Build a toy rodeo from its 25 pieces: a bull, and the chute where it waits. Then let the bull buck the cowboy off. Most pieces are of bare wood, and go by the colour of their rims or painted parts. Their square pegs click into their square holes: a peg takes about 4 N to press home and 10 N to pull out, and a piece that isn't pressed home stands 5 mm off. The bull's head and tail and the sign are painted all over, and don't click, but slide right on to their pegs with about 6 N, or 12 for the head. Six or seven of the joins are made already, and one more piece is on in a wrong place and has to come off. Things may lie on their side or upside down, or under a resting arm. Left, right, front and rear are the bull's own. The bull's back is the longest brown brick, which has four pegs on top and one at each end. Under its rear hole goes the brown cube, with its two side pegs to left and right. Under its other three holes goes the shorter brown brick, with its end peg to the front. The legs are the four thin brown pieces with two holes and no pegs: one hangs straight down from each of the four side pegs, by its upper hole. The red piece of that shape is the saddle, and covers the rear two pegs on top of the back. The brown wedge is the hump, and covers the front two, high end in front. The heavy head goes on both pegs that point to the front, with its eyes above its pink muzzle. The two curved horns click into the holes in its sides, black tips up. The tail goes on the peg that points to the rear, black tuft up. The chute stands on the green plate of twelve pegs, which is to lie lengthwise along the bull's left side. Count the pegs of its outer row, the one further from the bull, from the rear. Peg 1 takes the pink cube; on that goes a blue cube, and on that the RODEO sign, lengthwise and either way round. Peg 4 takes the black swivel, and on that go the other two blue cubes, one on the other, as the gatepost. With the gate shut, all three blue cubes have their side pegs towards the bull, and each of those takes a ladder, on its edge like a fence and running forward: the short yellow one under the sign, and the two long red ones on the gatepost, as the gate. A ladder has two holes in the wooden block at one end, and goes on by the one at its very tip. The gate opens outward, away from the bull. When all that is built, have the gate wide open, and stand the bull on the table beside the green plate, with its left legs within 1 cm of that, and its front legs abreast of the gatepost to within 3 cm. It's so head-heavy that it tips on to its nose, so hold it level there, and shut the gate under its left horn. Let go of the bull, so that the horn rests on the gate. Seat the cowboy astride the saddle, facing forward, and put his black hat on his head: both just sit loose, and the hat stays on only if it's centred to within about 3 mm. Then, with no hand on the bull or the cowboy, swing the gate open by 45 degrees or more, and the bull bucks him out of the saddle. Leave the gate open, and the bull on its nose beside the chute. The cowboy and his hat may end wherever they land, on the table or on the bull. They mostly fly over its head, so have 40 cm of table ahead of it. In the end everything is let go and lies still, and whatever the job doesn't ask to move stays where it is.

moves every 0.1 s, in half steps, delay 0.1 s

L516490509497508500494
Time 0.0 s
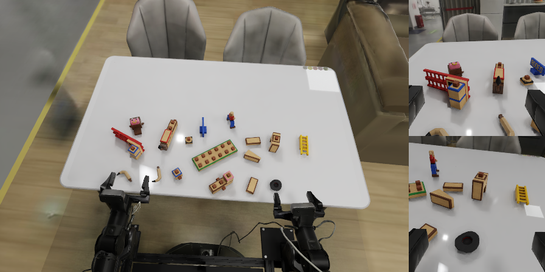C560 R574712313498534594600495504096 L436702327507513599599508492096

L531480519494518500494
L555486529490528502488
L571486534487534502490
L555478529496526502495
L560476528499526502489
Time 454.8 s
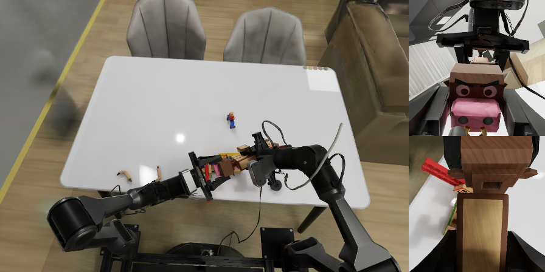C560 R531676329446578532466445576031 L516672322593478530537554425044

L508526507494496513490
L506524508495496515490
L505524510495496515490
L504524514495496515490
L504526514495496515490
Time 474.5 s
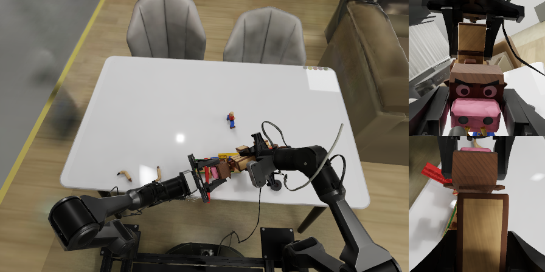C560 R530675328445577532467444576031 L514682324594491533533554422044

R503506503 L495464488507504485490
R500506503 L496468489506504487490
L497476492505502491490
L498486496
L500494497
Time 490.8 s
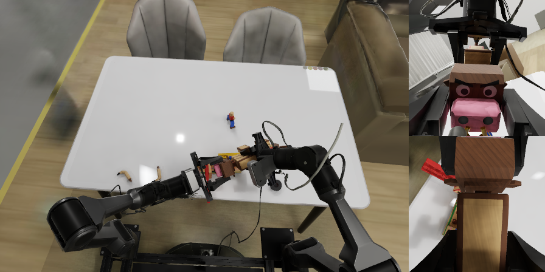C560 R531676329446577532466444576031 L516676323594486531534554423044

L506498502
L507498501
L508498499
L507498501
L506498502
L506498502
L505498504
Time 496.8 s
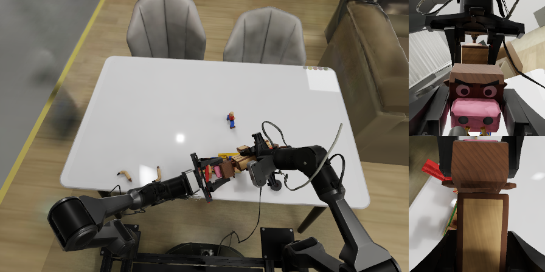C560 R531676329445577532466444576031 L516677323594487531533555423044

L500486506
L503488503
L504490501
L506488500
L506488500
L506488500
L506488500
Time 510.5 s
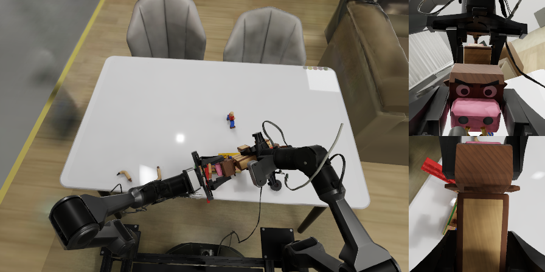C560 R531676329446577533467444576031 L518677324594488531533555423044

R451494450483482517490 L519470503505500494490
R443494440482480518490 L516466500508504494490
R441494434479478519490 L514462499511508496490
R443496435477478517490 L514462499508504497490
R443496435477478517490 L514464499507498495490
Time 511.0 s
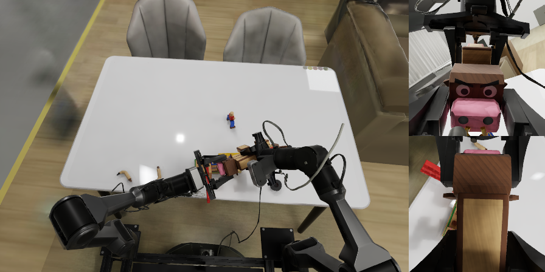C560 R531676329445577533468444576031 L519676324594488531532555423044

R441496436480478517490 L513466498505496491490
R441498436480478517490 L513468498505496488490
R441498436479478519490 L510468498506500484490
R440498435477480517490 L508468499506504481490
R440498435476480519490 L508468499506508484490
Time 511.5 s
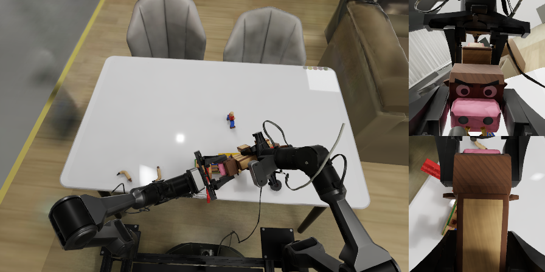C560 R531675329445577533466444575031 L519676324594488533534556424044

R440498435476480519490 L507466501505512488490
R438496437477480520490 L508464499505510494490
R440496438477480520490 L511464499506506500490
R454498452485484514490 L507474498504502498490
R462500465489486509490 L504482498504498498490
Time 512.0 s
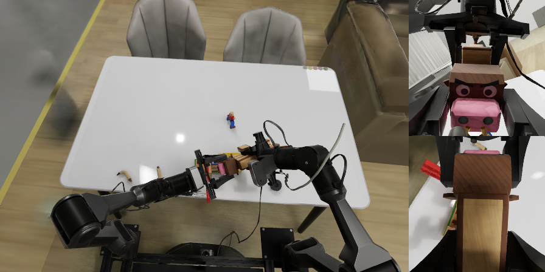C560 R531675329445577533468444577031 L519676324594488530532555423044

R471502472492488506490 L503488500
R476504476493490505490 L503492500503498497490
R479504482496492505490 L501494498
R479504482496492505490 L500494500
R483504486496494505490 L500496500501498498490
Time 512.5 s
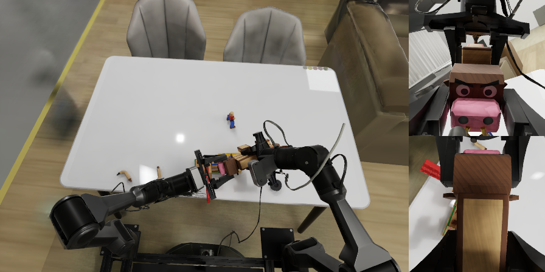C560 R531675329445577533467444576031 L519676324594488531532555423044

R488506490497496503490 L498498499
R492506493497496500490
R495508496498498499490 L497500500
R500508500500500497490 L497502500500498500490
R500508500
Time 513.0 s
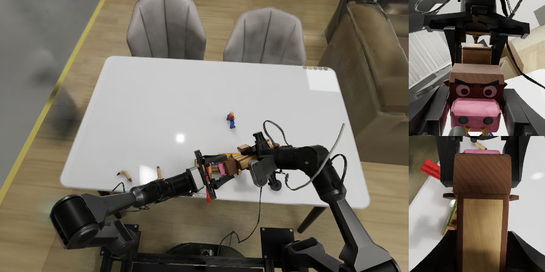C560 R531675329445577533467444576031 L519676324594488531533555423044

R498508499
R498508499
R498506499
R498506499
R498508499
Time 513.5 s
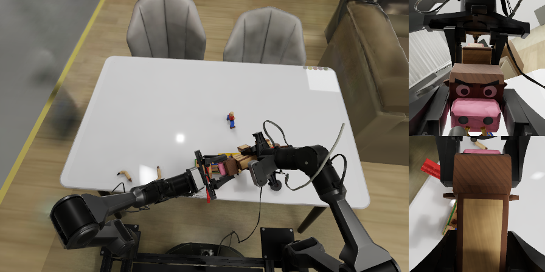C560 R532676329445577533467444576031 L519676324594488532533555424044

R498506499
R498506499
R500504500
hold
hold
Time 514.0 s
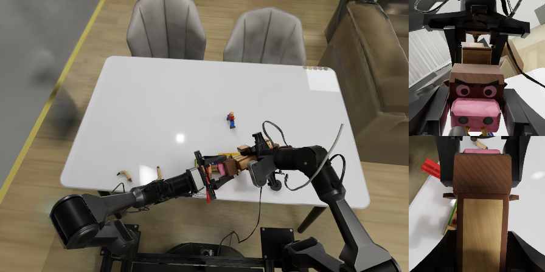C560 R531676329446577533467444576031 L519676324594488532533555423044

hold
L500498500500500500517
L500498500500500500517
L500498500500500500515
R500492503 L500506500
R502488501 L499508502
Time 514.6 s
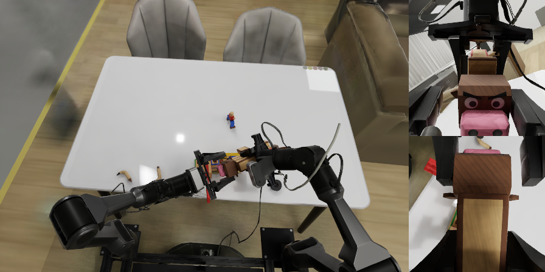C560 R531678329446578531466446577031 L519675324594487532534556424059

R502488501 L499508502
R500490500 L499508502
R500490500 L485510495
R500492500 L471512491
R500492500 L461516487
R500496500 L456520486
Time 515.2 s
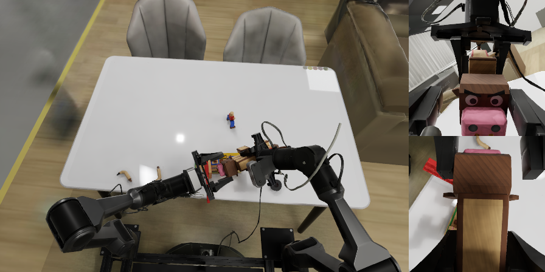C560 R531677329446578532466445577031 L517674323594486532534556424060

L455518485
L455518485
L444522486
L434528488496498505500
L440538517488488511495
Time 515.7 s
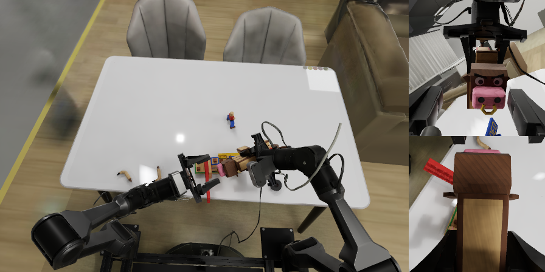C560 R531677329446578531465445576031 L506674321593485533536556425060

L452546546481478516495
L469546555480478514500
L470552569476472516500
L467552575476470516500
L473548569477472514500
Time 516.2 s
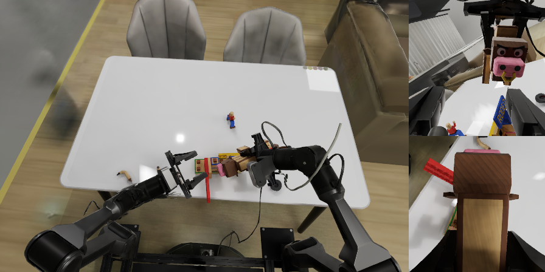C560 R531677329446578532465445576031 L496678329588493547543553427055

L466548573475470513495
L459552581471466512495
L463550571474470512500
L458552570472468511500
L453554573470466511500
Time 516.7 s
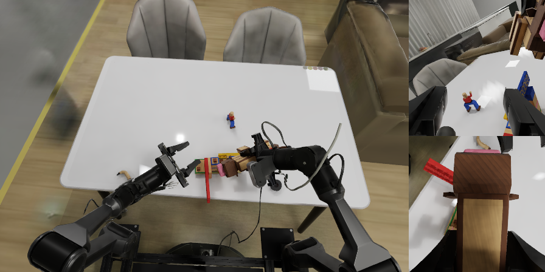C560 R531677329446578532465445576031 L490682340579503561553548430051

L458550564474470509500
L451552563472470508495
L445554564471466509495
L454550553474472509500
L449552551472470508500
